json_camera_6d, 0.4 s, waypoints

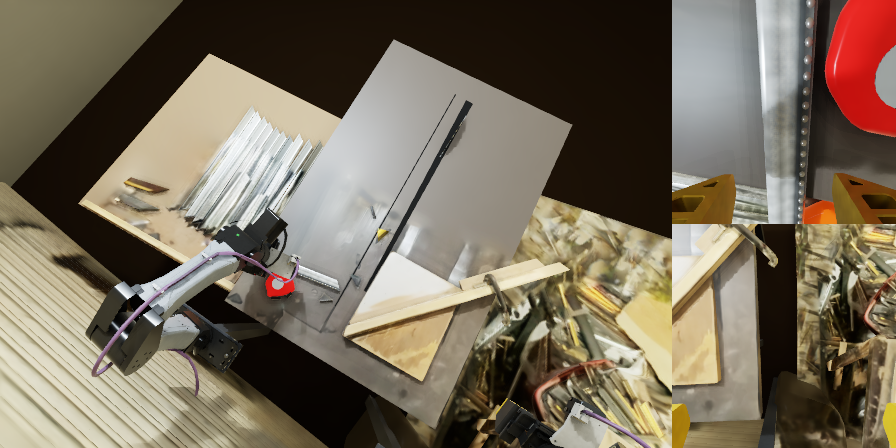R 352 348 650, 24 -13 96, 85 51 -14, 93. L -182 87 984, 5 18 98, -36 92 -15, 44. Camera 1017, 0 -25 -97
{"right": {"position": [0.352, 0.348, 0.650], "rotation": [0.468, -0.853, -0.233, 0.851, 0.506, -0.142], "gripper": 0.093}, "left": {"position": [-0.182, 0.087, 0.984], "rotation": [0.933, 0.341, -0.114, -0.356, 0.923, -0.148], "gripper": 0.044}}

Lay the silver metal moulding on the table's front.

{"right": {"position": [0.352, 0.348, 0.650], "rotation": [0.468, -0.853, -0.233, 0.851, 0.506, -0.142], "gripper": 0.093}, "left": {"position": [-0.180, 0.098, 1.021], "rotation": [0.931, 0.358, -0.071, -0.363, 0.886, -0.289], "gripper": 0.044}}
